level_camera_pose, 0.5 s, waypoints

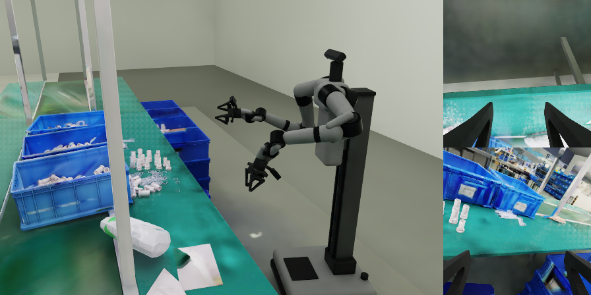R -20 582 2180, -99 1 15, 13 -42 90, 90. L 120 736 1522, -39 91 -9, 23 0 -97, 48. Base. Camera 833, 0 34 94, 100 0 0
R495646795401501515513458590090 L530684631461591491523500403048 B500500500

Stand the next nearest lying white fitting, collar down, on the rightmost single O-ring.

R495646795401501514513459590089 L530684631461592491523500403049 B521513479
